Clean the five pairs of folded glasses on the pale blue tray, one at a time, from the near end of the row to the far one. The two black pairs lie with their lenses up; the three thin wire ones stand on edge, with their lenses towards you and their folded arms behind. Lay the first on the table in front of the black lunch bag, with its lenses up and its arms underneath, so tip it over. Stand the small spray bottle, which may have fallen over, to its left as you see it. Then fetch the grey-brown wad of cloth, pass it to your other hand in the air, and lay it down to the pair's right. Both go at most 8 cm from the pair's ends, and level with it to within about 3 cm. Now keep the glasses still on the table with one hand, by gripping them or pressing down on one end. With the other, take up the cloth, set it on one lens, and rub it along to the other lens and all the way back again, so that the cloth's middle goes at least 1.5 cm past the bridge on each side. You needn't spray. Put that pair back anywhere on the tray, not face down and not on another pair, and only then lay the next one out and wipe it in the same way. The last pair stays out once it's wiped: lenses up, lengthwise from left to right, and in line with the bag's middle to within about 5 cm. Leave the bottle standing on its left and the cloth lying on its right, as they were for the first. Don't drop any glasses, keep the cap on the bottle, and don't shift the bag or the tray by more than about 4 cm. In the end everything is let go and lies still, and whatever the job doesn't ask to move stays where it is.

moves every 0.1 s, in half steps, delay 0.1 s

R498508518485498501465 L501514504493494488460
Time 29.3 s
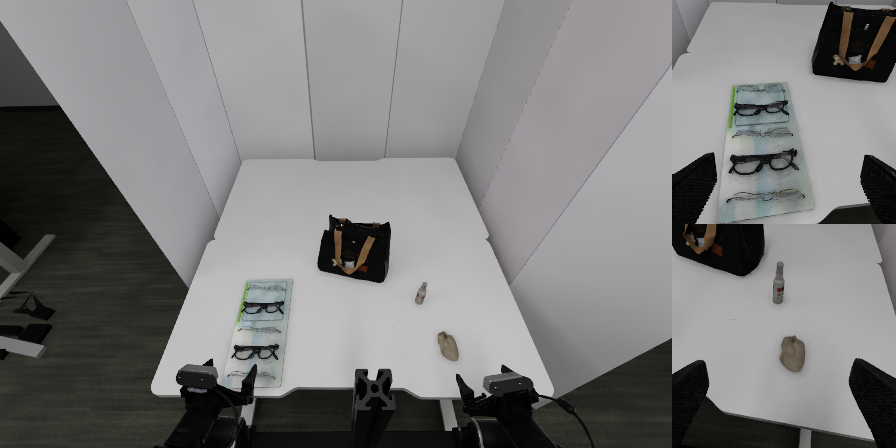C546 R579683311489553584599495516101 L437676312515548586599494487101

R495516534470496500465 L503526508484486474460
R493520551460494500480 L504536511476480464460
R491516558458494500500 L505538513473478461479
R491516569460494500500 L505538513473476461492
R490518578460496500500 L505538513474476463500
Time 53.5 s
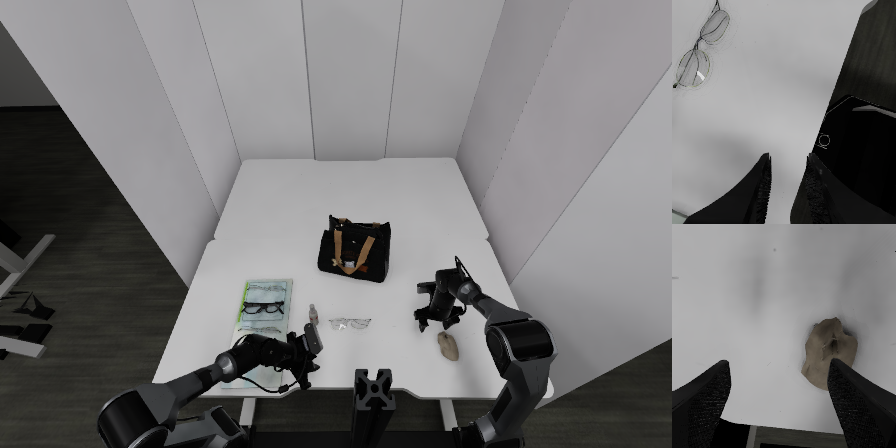C546 R572724354495599486600506508069 L481710326548587515536496407024

R549508489488508496500
R543506491490508497500
R536504493492506496500
R530504494492504496500
R527504492494502496500
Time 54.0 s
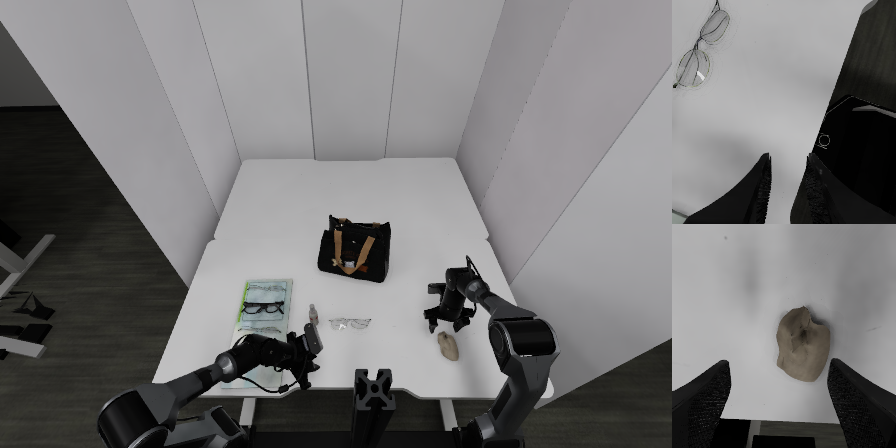C546 R580725353496598481600504501069 L481710326548587515536496407024

R525504493495502498500
R525504493493504498500
R524504491493504498500
R520504491495502498500
R514502493
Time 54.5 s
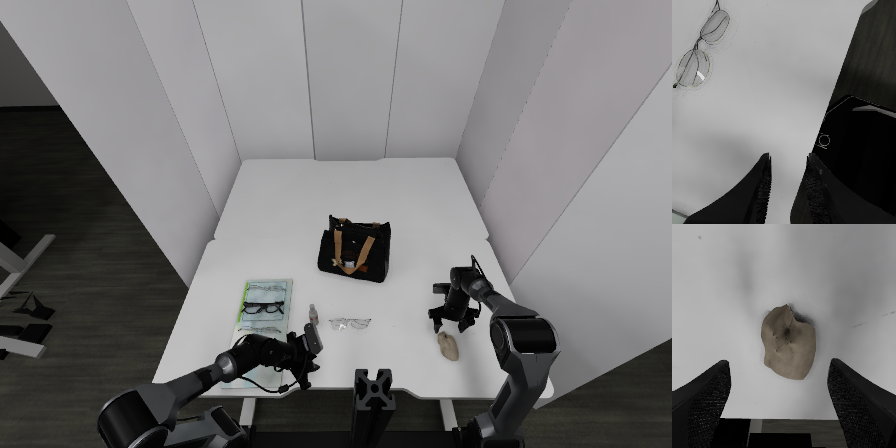C546 R583725352497598480600503498069 L481710326548587515536496407024

R510502492
R508502493
R508502493
R506502494
R506502494
R504502494
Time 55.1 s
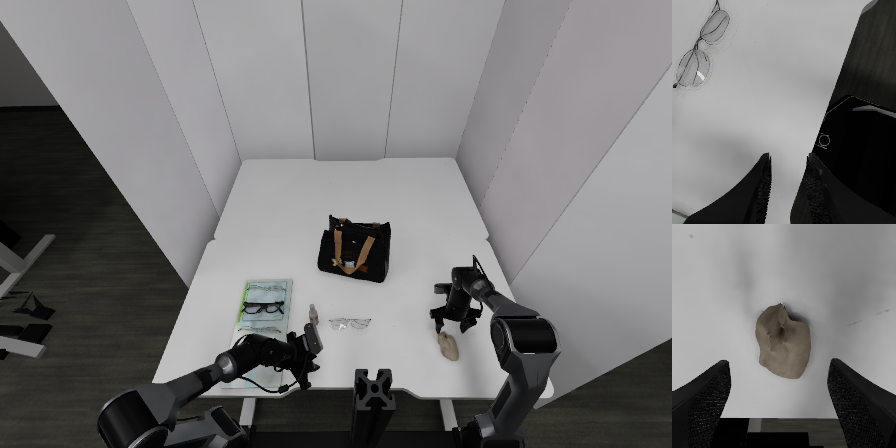C546 R584725352497598479600502498069 L481710326548587515536496407024

R502502495
R501502497
hold
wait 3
R501522496494500500511
R502540493489498500510
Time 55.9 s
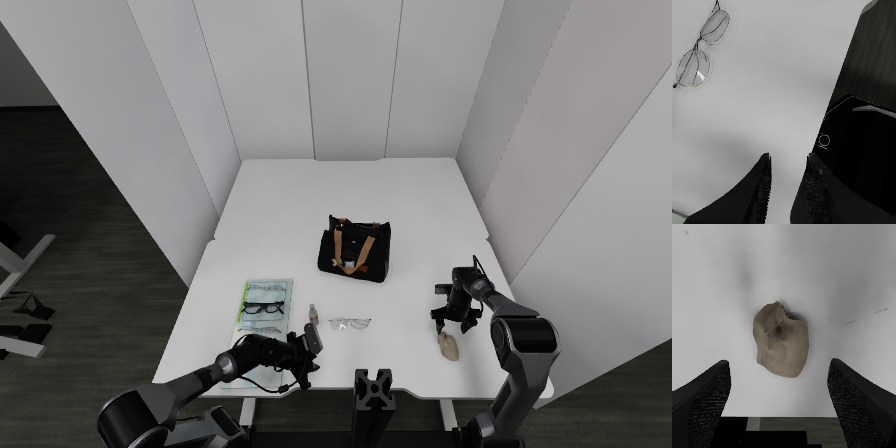C546 R584726352497597478600502498072 L481710326548587515536496407024

R502548493487498500505
R502534499
R502526506
R501524508
R500526506
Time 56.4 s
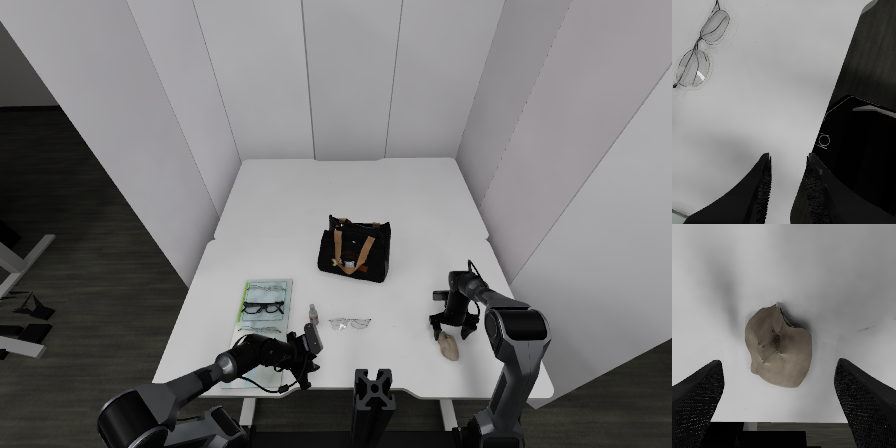C546 R585733350498595470600502499079 L481710326548587515536496407024

R500524506
R500520506502500499500
R500520506
R500520506
R500518506
